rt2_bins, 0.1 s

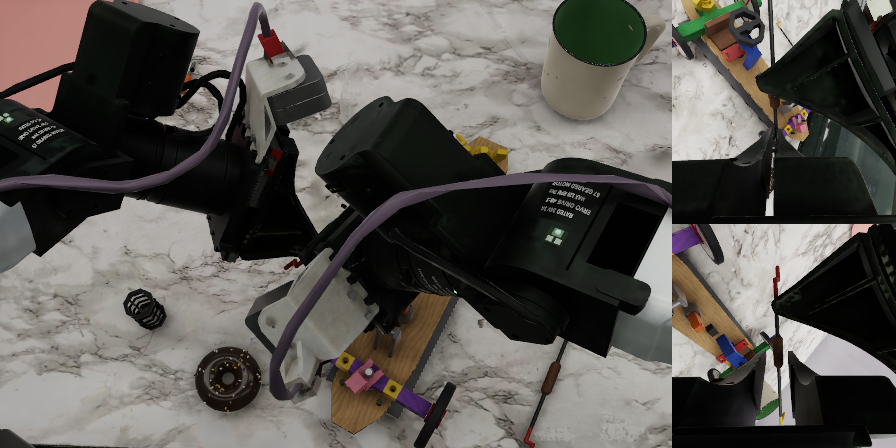R 233 8 194, 33 50 -80, 54 60 59, 24. L 218 54 188, 6 -84 -54, -83 -34 44, 3. Camera 1 -1 697, 41 6 -91, 4 -100 -5

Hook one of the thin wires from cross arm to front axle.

0 128 128 127 128 128 128 192 128 128 128 128 128 128 255
